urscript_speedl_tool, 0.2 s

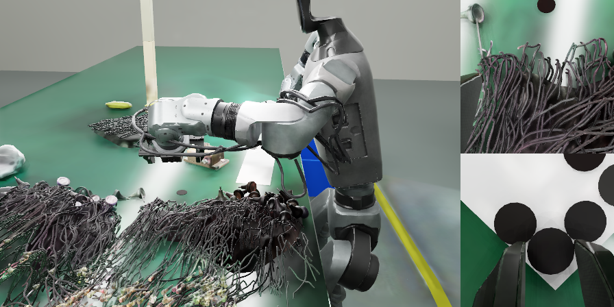R 134 441 1219, -34 91 -24, -56 1 83, 25. L -106 316 753, -2 69 72, 100 -1 3, 82. Camera 468, 0 37 93, 100 0 0

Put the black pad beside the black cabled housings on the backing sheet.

speedl(in_tool([-0.008, 0.003, 0.001, 0.00, 0.00, 0.00]), a=5) # right
rq_move(196) # right
speedl(in_tool([0.000, 0.000, 0.000, 0.00, 0.00, 0.00]), a=5) # left
rq_move(0) # left
